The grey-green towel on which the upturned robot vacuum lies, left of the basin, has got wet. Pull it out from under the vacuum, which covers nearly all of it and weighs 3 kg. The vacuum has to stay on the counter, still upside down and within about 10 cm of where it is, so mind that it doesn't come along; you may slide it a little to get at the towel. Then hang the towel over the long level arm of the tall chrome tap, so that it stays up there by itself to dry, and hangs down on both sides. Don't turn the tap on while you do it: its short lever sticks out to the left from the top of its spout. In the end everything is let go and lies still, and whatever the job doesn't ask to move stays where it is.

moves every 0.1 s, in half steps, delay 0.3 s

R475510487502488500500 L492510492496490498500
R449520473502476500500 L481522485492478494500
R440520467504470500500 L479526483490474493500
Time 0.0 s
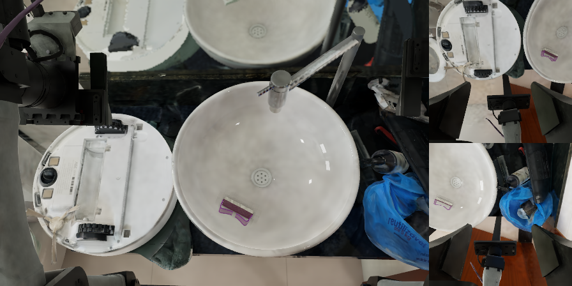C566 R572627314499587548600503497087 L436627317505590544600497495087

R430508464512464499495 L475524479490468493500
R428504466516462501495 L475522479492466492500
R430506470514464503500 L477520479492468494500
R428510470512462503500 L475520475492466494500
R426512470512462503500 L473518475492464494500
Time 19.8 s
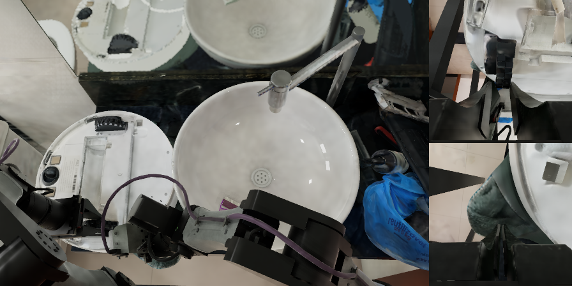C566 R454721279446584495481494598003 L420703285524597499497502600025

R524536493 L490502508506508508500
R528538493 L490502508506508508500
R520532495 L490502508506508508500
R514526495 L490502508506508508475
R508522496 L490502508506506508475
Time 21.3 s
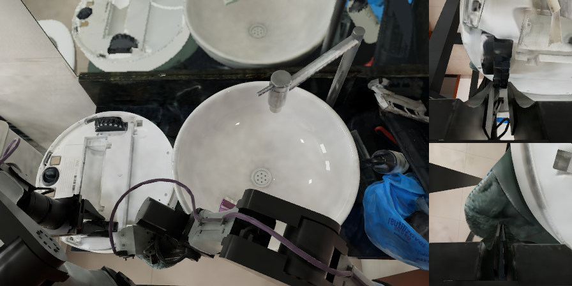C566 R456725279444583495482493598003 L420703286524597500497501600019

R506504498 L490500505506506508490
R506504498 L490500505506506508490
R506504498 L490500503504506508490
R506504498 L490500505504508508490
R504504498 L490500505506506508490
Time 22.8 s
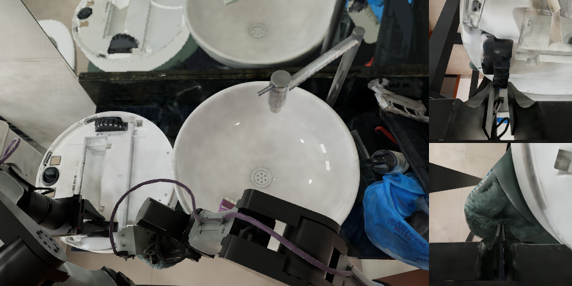C566 R456725279444583495481493598003 L420703286524597500497501600019

L490500505506506508490
L490500505506506508490
L490500505506508508490
L490500505506508508490
L490500505504508508490
L490500505504506508490
L490500505506506508490
L490500505506506508490
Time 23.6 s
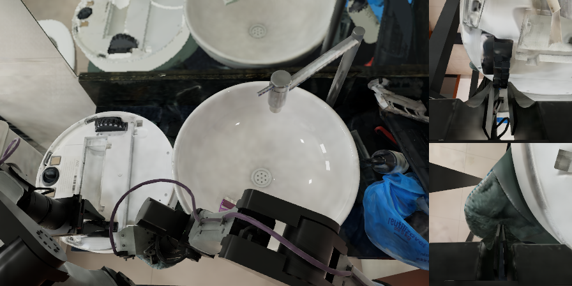C566 R456725279444583495481493598003 L420703286524597500497501600019

L490500505506506508490
R506506500 L490500505506508508490
R510508499 L490500505506508508490
R514512499 L490500505506508508490
R518516499 L490500505506506508490
R518516499 L490500505506508508490
R518514499 L490500505506508508490
R518514499 L490500505506508508490
R518514499 L490500505506508508490
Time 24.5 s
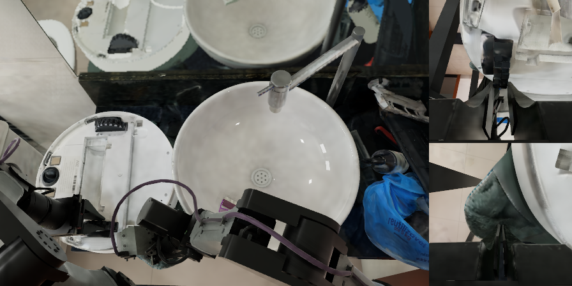C566 R456725279443582495481493598003 L420703285524597500497501600019

R518514499 L490500505506508508490
R518514499 L490500505506508508490
R518514499 L490500505506506508490
R518514499 L490500505506506508490
R518514499500500494500 L490500505506508508490
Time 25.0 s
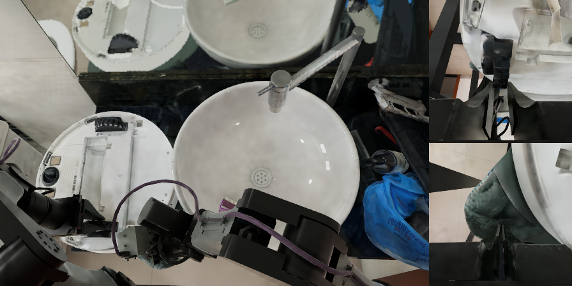C566 R456725279443582495481493598003 L420703285524597500497501600019

R518514499 L490500505506508508490
R518514499 L490500505506508508490
R518514499500502494500 L490500505506508508490
R518514501500502494500 L490500505506508508490
R518514499500502494500 L490500505506508508490
R518514499500502494500 L490500505506506508490
R518516499500502494500 L491500516502504504490
R518518497500502494500 L489500527500502500490
R518518499500502494500 L480498541502506502490
R518518499500502494500 L471500554504512504490
R518518497500502494500 L461500568510518507490
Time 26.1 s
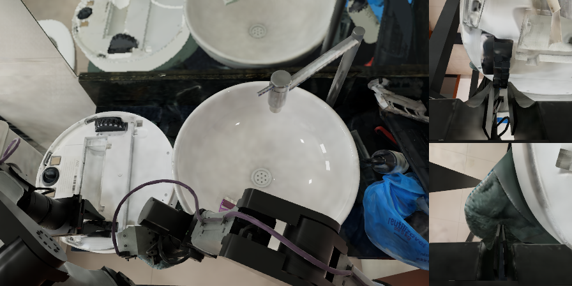C566 R456725279442582494481493598003 L420703286525597499497502600019

R518518497500502494500 L454500580519520511490
R518518497500502494500 L445500595525524515490
R518518499500502494500 L435500609533526518490
R518518499500502494500 L428502620539526520490
R518518497500502494500 L421504632545526522490
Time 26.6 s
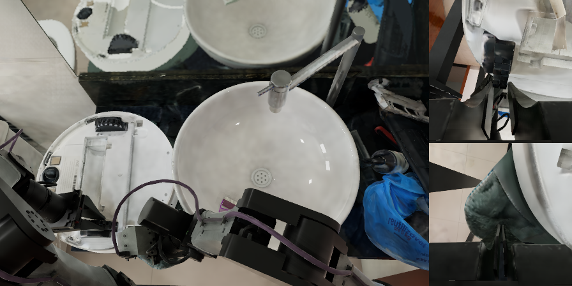C566 R456725279442582494481493598003 L420702286530594486501515599021

R518518497500502494500 L425504630551520523490
R518518497500502494500 L427506636553518523490
R518518497500502494500 L435506630555512523490
R520518497500502494500 L435506635555512521490
R520518497500502494500 L439506633557510521490
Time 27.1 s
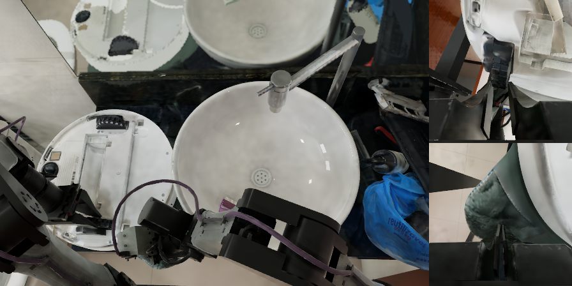C566 R456725279442581494481493598003 L416702287531592475513522597022

R520518497500502494500 L441504631557508521490
R520518497500502492500 L446506629557506521490
R506494498500502492505 L448506625557506521490
R494472498500502492505 L448506623557506521490
R470456500496512492513 L450506621557506521490
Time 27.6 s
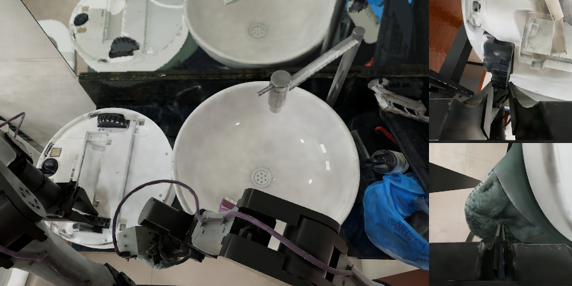C566 R456725279442581495481493598003 L415702288530592474516522596022

R448444503494520494512 L450506619557506521490
R422442508494528498518 L450506619557504521490
R401442517498532504512 L452506619557504521490
R417454512498526508507 L452506619557504521490
R426466508498522506508 L452506619557504521490
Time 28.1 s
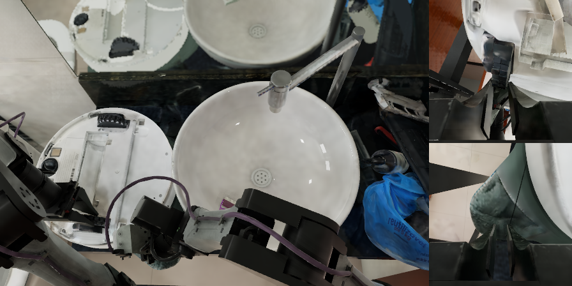C566 R454723279448585493485499599019 L415702288530592474516522596022

R432474507498518506508 L452506619557504519490
R420472510501516510505 L450506617555504521490
R430466510505512512500 L452506613555504519490
R431462514507512516507 L457506604551500515490
R435462513505510514507 L465506594547498514490
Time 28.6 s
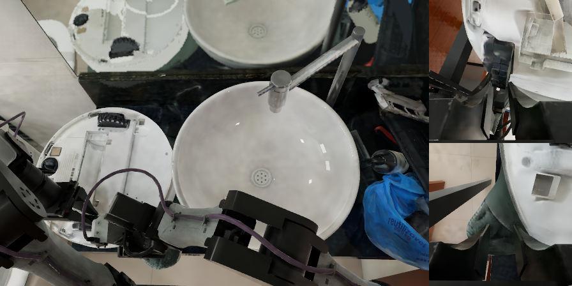C566 R444722279451587495495503600033 L414702290528593475518521596022

R432462511505508514500 L468506586545494510490
R434464509505508514500 L474506577540492508490
R438464507505508516500 L479508567534492506490
R440464505505508514500 L483508557528492505490
R440468503505506514500 L486508547522494503490
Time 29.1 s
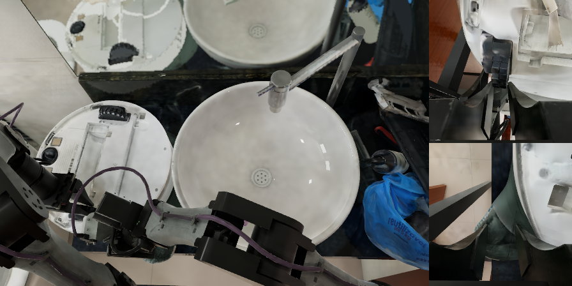C566 R439723281451587497498503600040 L411702295523596483521512597021

R444466503505506514500 L488508539518494503490
R450462505505506514500 L487508529514494503490
R452458504507506514500 L489508521510496503490
R452458504507506516500 L491508512506496504490
R452458504507506516500 L491508510504496504490
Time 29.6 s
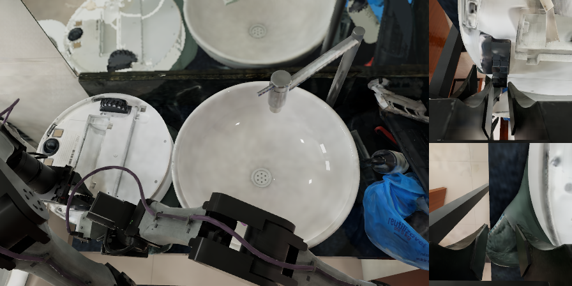C566 R437724281451587497500504600040 L410702301523597493519503598020

R454460504507504516500 L491508510504496504490
R454460504507504516500 L491508510504496504490
R458464504505504516500 L491508510504496504490
R468470506505502512500 L491508510504498504490
R476478507503502510500 L490508508504498504490
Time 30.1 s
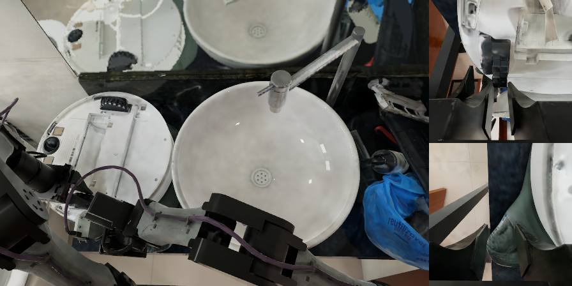C566 R435723281450587498501502600040 L410702301523597494519502598019

R480480507503502510500 L490508508504496504490
R486484505502500508500 L490508508502498504490
R492488504 L490508508502498506490
R496492502 L490508508502498506490
R498492502 L490508508502498506490
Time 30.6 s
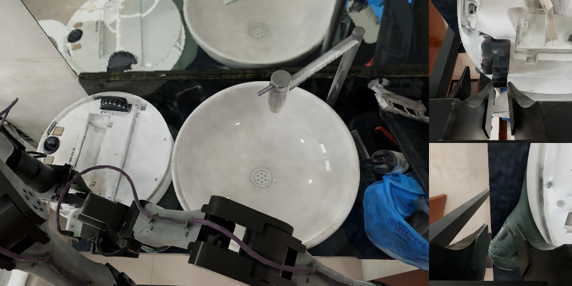C566 R431720281447585500502501600040 L410702301523597494519502598019

R500494500 L490508508502498506490
R502494500 L490508508502498506490
R502494500 L490508508502498506490
R502494500 L490508508502498506490
R502494500 L490508508502498504490
R502496500 L490508508502498504490
R502496500 L490508508502498506490
R502496500 L490508508502498506490
R502496500 L490508508502498506490
R502496500 L490508508502498506490
L490508508502498506490
L490508508502498506490
L490508508502498506490
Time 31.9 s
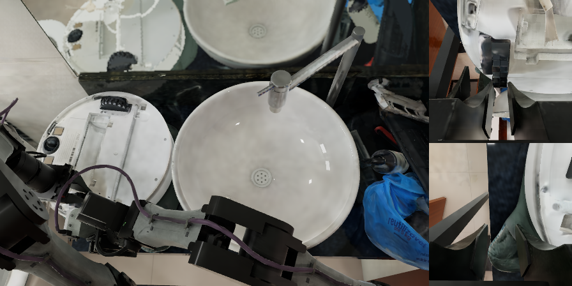C566 R430719282445584501502501600040 L410702301523597494519502598019

L490508508502498504490
L490508508502498506490
L490508508502498506490
R528500505500500494500 L490508508502498506490
R554500507497500488500 L490508508502498506490
R573500512497500482505 L490508508502498504490
R577498516497500480505 L490508508502498506490
R582508528495500476500 L490508508502498506490
